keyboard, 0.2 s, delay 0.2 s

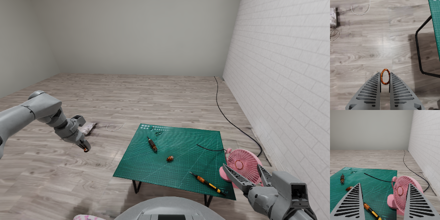R 291 450 303, 0 37 93, 100 1 0, 119. L -468 628 548, 6 97 25, 97 0 -23, 24. Base. Camera 691, 0 54 84, 100 -1 0

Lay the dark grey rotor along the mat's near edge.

L> x6 B 0 1 1.1
